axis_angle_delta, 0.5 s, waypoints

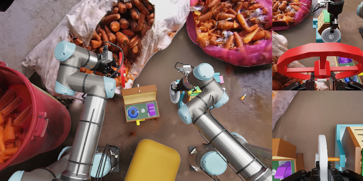R 393 -138 197, -3 15 -99, 7 -99 -15, 15. L 457 186 366, 3 -58 -81, -100 -6 1, 33. Camera 136 112 1256, 24 -1 -97, -2 -100 1

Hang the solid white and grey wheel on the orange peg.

right position: 1.0 -0.2 -0.2; rotation: -0.13 0.98 0.13 9.3; gripper: 0.0
left position: -0.1 0.0 0.0; rotation: 0.86 -0.50 -0.09 0.5; gripper: 0.0
